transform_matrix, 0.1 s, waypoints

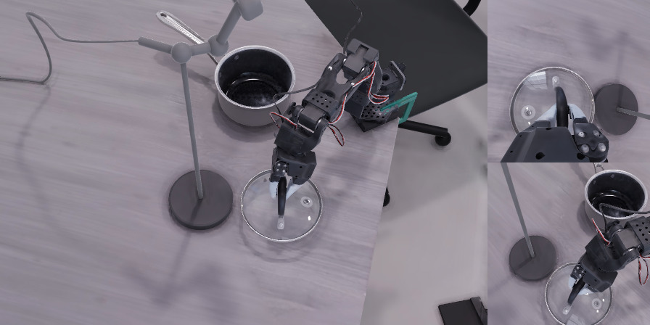R 268 138 96, 39 20 -90, 82 -52 24, 9. Camera 529 541 990, -23 -46 -86, -90 44 0
matrix: 0.420 0.819 0.390 0.268 0.828 -0.522 0.204 0.138 0.371 0.238 -0.898 0.096; gripper: 0.009

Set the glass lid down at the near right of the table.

matrix: 0.521 0.741 0.424 0.234 0.763 -0.627 0.159 0.077 0.383 0.241 -0.892 0.144; gripper: 0.000
